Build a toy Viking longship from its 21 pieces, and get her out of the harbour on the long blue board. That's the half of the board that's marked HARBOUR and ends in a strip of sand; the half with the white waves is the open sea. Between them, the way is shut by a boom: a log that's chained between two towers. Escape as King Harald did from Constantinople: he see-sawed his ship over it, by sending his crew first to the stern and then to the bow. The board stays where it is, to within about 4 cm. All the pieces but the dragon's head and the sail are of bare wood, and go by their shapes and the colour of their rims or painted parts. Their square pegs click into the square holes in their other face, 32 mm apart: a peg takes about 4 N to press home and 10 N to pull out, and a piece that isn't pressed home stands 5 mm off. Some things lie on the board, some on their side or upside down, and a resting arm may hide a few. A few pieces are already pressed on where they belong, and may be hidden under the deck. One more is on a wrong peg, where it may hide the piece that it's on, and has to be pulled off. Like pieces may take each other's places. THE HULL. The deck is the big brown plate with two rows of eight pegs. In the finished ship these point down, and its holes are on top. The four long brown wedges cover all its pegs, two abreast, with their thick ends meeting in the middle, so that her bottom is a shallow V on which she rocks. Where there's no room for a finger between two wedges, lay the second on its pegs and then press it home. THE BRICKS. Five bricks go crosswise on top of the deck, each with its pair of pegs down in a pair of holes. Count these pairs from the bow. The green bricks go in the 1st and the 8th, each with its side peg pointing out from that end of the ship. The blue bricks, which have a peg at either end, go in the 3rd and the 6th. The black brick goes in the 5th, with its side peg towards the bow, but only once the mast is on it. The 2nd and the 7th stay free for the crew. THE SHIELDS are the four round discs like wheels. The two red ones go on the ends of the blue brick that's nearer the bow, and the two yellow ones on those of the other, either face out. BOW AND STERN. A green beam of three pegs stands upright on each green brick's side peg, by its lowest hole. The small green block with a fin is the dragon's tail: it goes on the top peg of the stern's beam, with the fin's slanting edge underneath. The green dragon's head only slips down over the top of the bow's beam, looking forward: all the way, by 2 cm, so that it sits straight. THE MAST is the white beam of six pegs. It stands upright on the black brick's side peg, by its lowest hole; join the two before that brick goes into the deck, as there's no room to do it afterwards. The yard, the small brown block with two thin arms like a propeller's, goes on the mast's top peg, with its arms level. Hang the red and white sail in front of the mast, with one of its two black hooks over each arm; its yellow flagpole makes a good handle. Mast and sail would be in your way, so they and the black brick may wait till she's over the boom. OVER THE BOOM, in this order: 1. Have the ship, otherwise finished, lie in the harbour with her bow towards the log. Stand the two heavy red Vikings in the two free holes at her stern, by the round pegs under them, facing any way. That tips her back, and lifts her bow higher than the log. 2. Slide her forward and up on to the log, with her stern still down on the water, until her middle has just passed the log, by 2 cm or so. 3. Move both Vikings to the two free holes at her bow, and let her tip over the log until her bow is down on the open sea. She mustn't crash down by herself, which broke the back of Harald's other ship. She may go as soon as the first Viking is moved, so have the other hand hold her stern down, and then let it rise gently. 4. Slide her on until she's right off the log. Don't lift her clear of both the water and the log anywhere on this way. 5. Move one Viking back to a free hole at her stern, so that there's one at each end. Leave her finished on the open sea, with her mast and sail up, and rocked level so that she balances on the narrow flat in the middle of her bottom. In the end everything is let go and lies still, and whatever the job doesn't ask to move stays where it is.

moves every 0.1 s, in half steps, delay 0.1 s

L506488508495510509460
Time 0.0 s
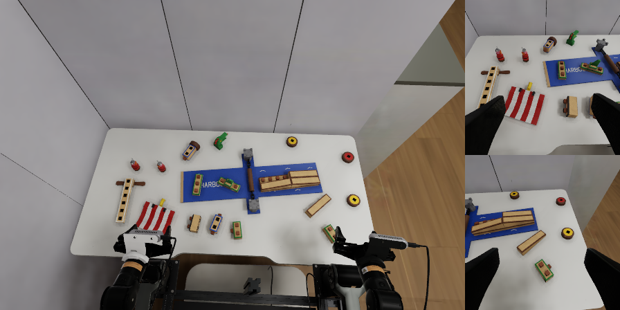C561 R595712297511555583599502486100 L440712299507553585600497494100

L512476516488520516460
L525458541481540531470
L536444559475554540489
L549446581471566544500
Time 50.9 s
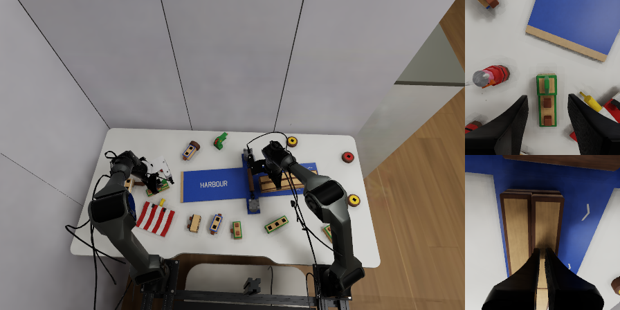C561 R545764364519598502486500599006 L425758357523597512544501410045

R517588459478502491500
R523602451474504490500
R526608443471504490500
R529616437468504493500
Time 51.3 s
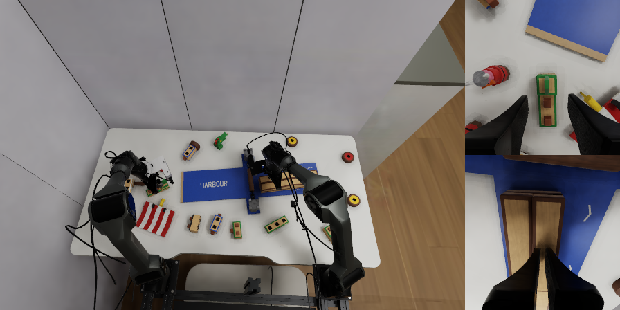C561 R545765364519598502486501599006 L425758357523597512544501410045

R523612441471502488500
R500500500500500500500
R500500500500500500500
R505516491494500498500
R502514494
R504512498499502499500
R506510502501504499500
R503496503
R504482501
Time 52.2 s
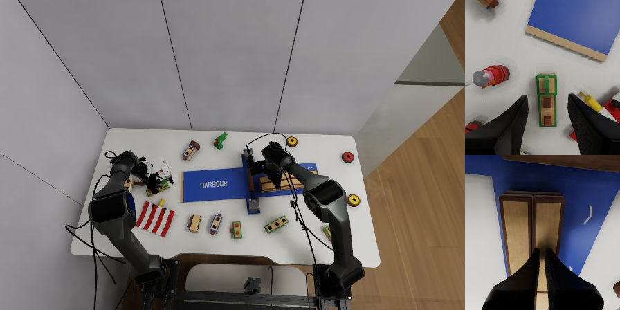C561 R545765364519598502486501599006 L425758357523597512544501410045

R504484501
R504490501
R503496503
hold
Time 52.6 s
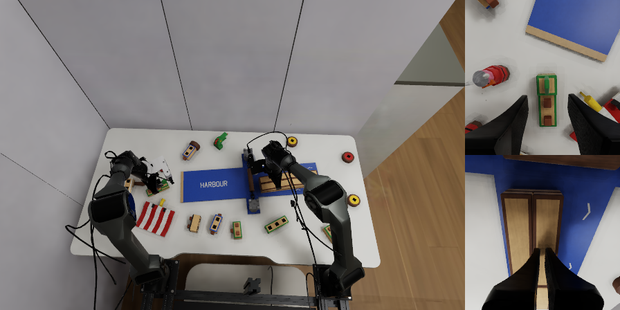C561 R545764364519598501487501599006 L425758357523597512544501410045

hold
R506494500502512504540
R508488500502526507540
R513480498502550513540
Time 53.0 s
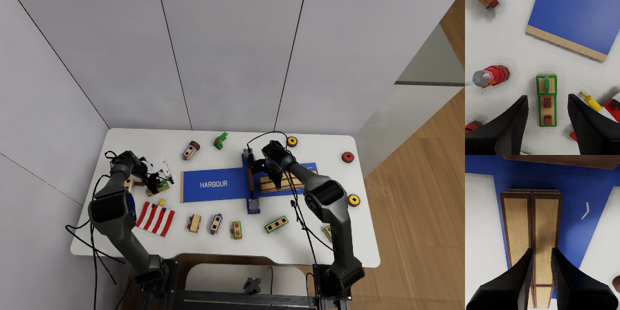C561 R545763365519598502489500599030 L425758357523597512544501410045

R517476493501568517540
R519472488500580521534
R519470485498586523517
R517470483496588523505
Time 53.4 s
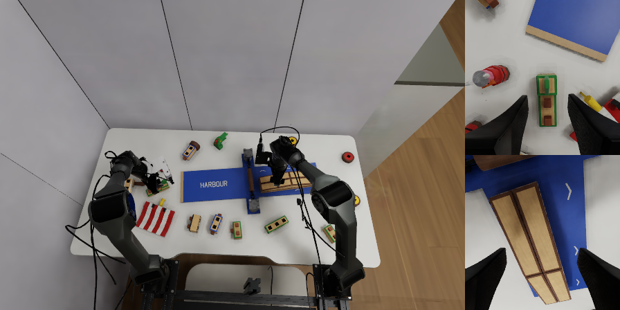C561 R548757365511599500525497597085 L425758357523597512544501410045

R515468486496588523500
R515470486493588523500
R513472485491588522500
R512476487489588522500
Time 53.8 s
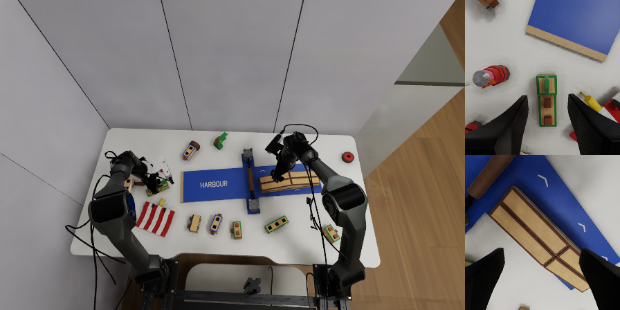C561 R552751365498600498568502573087 L425758357523597512544501410045

R512480487486588522500
R511486488483588522500
R511492488481588521500
R509498490477588520500
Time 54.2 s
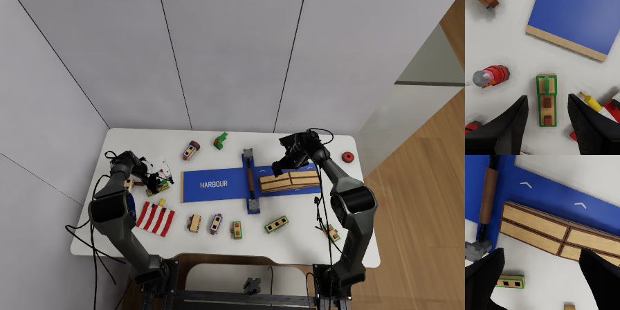C561 R554747364486599497594514532087 L425758357523597512544501410045

R509504492477586520500
R510510495474586520500
R510514495473586519500
R508520497468584517500
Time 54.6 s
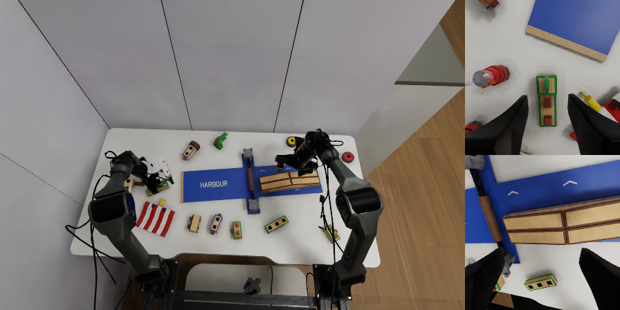C561 R557747362475597494596524483087 L425758357523597512544501410045

R508524500468584517500
R509530502466584518500
R510536501463584518500
R510538504461584516500
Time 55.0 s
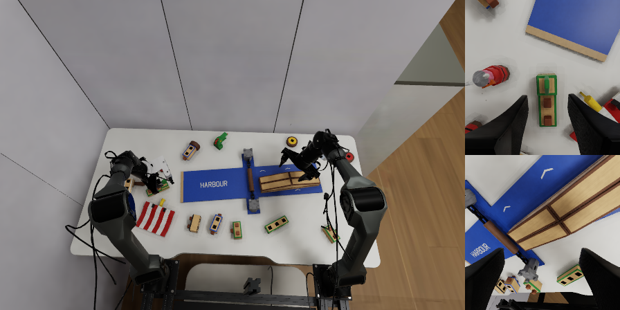C561 R559748362464593493575524439087 L425758357523597512544501410045

R510538504460584515500
R509538505460582515500
R509538505460580515500
R500546503468562512500
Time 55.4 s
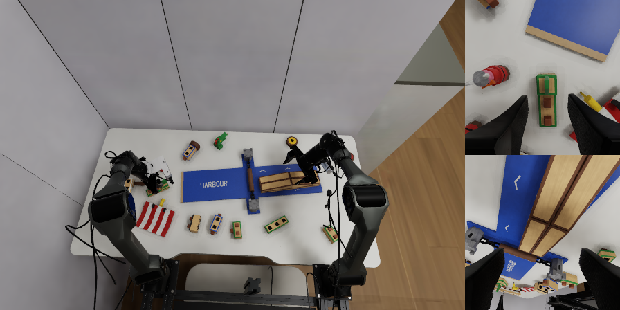C561 R562752363455589493539513409087 L425758357523597512544501410045

R489554501475548510500
R489546498486528506500
R490530496490516505500
R494518498495508503500
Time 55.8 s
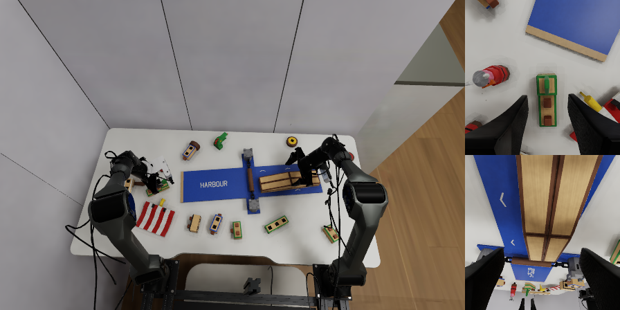C561 R561758363450586496515504401087 L425758357523597512544501410045

R496514496496506502500
R496514496496504502500
R496514496496504502500
R497512497
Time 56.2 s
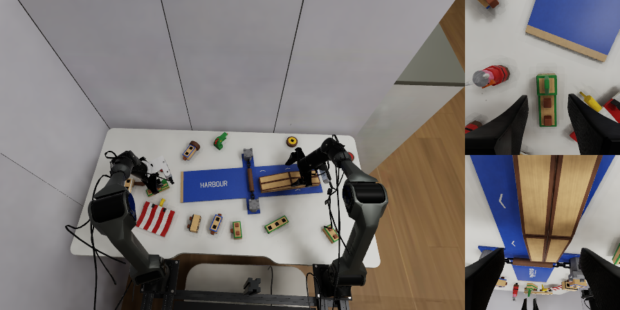C561 R561758363449586496514503401087 L425758357523597512544501410045

R497508497
R499504499
hold
hold
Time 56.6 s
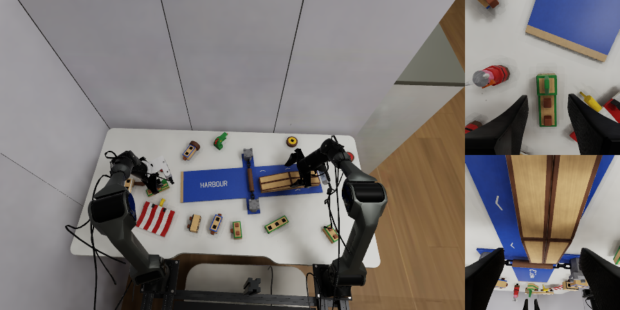C561 R561759363449586495513502401087 L425758357523597512544501410045

hold
R490516496499500501500
R481532494496500502500
R474544493
R471546493
R473542494
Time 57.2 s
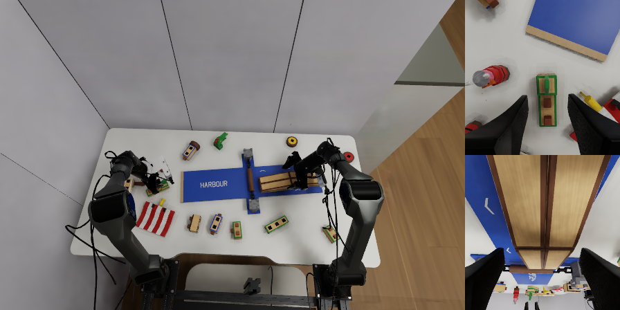C561 R558765362448585494511499401087 L425758357523597512544501410045

R476540497
R484526499
R492512500
R497502500501498501462
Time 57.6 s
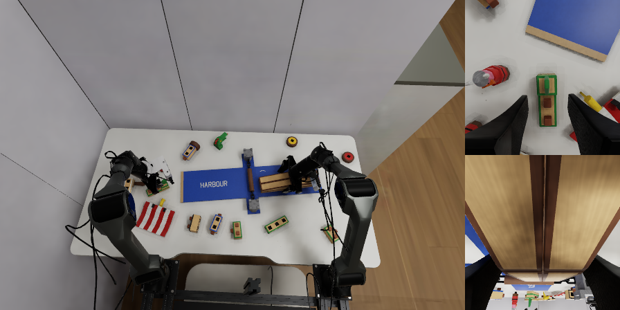C561 R554771361448585494511499401087 L425758357523597512544501410045

R500498500501498501462
R500498500501498501477
R500500500500498500488
R500500500500498500488
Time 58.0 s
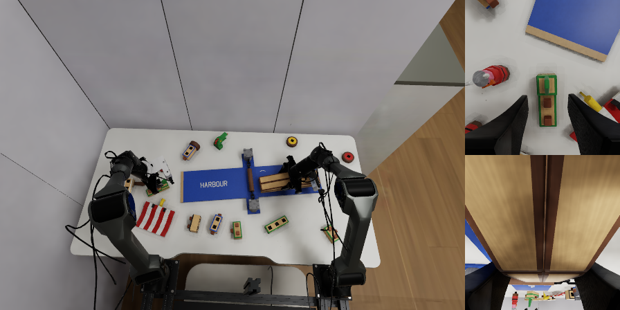C561 R554771361448585494511499401063 L425758357523597512544501410045

R500498500500498500488
R500472500
R500444500
R516426509518488489490
R531412522536478478490
R545418543553466467490
R554434551563460460490
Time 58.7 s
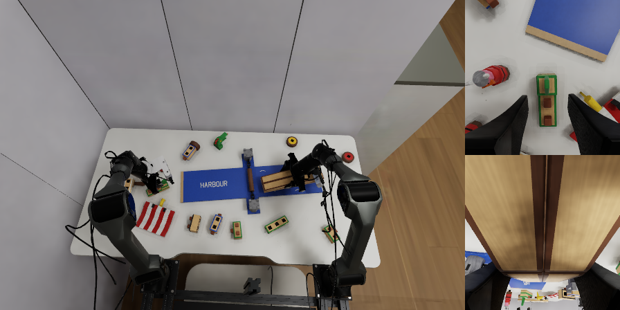C561 R557763361454589497520507402063 L425758357523597512544501410045

R553446564567456455490
R550450574568454454490
R541446590570452455490
R534440600572450455490
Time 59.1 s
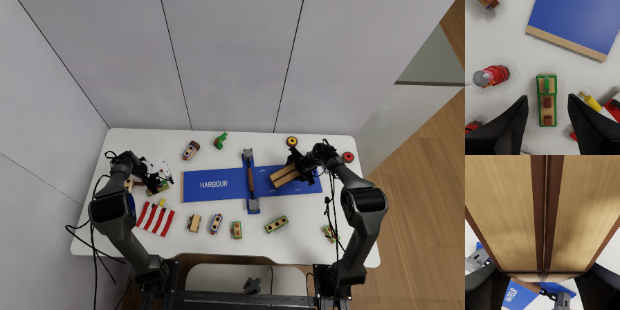C561 R565758369474595516548527417063 L425758357523597512544501410045

R520432606574448456490
R508424611574448456490
R492414614573446458490
R481408614574444459490
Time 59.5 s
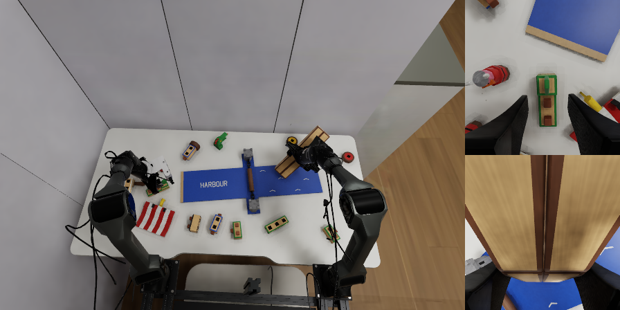C561 R568753383487590541577535446063 L425758357523597512544501410045

R465400611576442460490 L492474506509498505540
R453394610577442462490 L484448512518498510540
R435386600576440463490 L445432534535492533525
R422380591577438464490 L411432555545486551506
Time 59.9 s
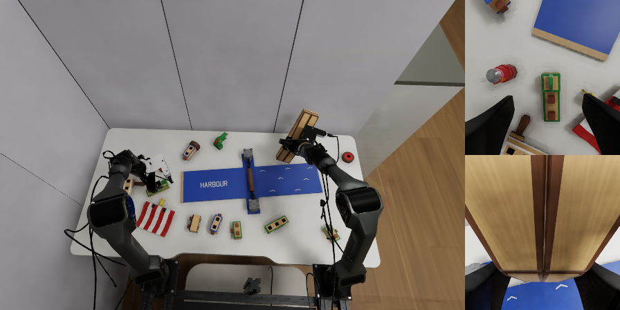C561 R564746397488576563595527485063 L424753359519597518544508410081

R408376576576436466490 L397428580559484560500
R400372564577436467490 L403420591564490560500
R388370545578434470490 L438400600572500551500
R379370531578434473490 L465384605578510545500
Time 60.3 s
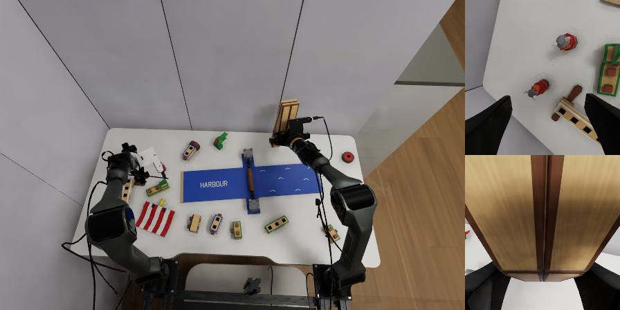C561 R552737407476557578597505526063 L407740371486587548540549423084

R368372513576432474490 L513370603580524534500
R364376499577432477490 L550364598581536526500
R359384484575430479490 L576380573569542516500
R399402485556450491490 L582414543548540506500
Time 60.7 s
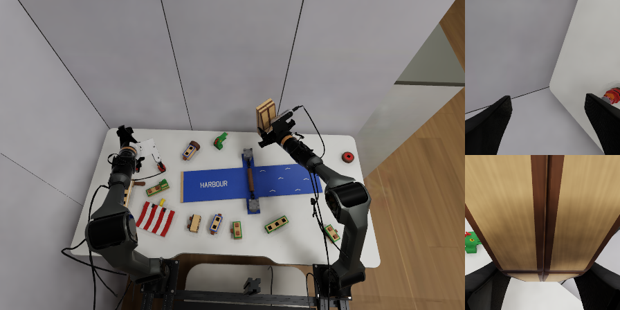C561 R533727409454537581579476556063 L407721387480555581519584448084

R398408476555450493490 L609420531543550500500
R387416464559444491490 L645428511539564495500
R368420452567434488490 L676426498538576491500
R355436435570426487490 L689444468527584484500
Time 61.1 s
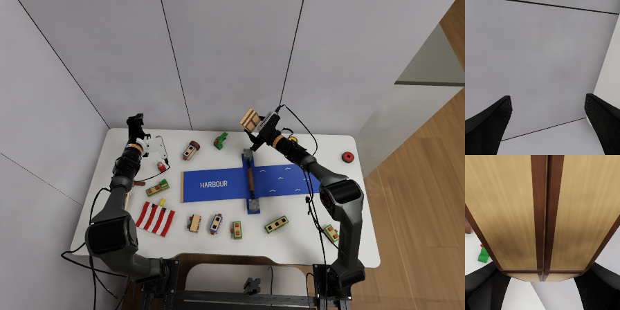C561 R517723406434524571556453568063 L423707393503532595505595468084

R351450426569424489490 L691462445517586483500
R361472419566426492490 L683490414502588483500
R370490414565426493490 L675508396491588484500
R396492421555438498490 L657530375478586483500
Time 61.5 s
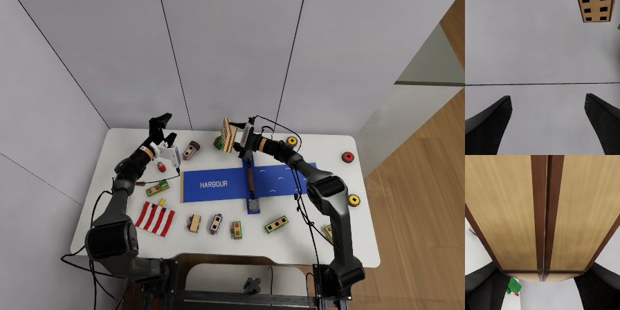C561 R494725396412514545521426564063 L451700386548521586500597477084

R421490429544448502490 L643546360466582484500
R453470453527468506490 L611574393461560487500
R479452476516482509490 L585596431457538488500
R491442489509492511490 L568582478468518493500
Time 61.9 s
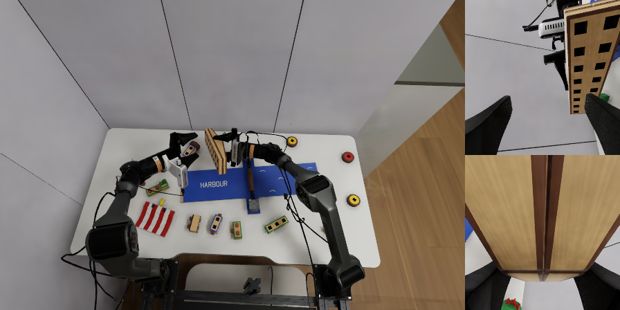C561 R482733386404512524502414552063 L471707368578526557495593464084

R495440493506494511490 L564562503478508494500
R497442495506494511490 L544536507488504495500
R497442495506494511490 L523518507494500495500
R497450495505496510490 L510506506
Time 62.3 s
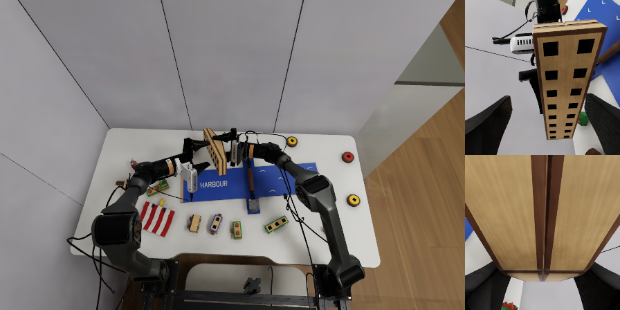C561 R481731385403510522502413550063 L480717367581531549494589454084

R498462496502498507490 L509504502
R500476500 L507504501
R500488500 L507504501
L506504500
